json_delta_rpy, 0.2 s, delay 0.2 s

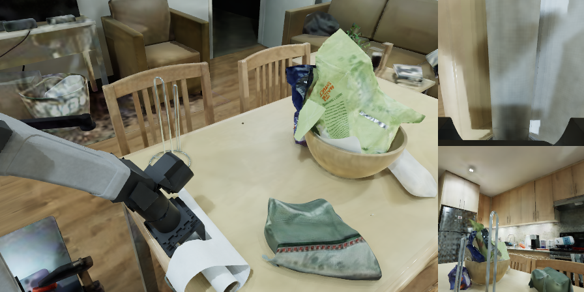R 342 -10 31, 40 0 -92, 92 1 40, 40. Camera 134 -363 603, 49 64 -59, 79 -61 0

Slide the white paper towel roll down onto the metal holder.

{"arm": {"grip": 0.41}}
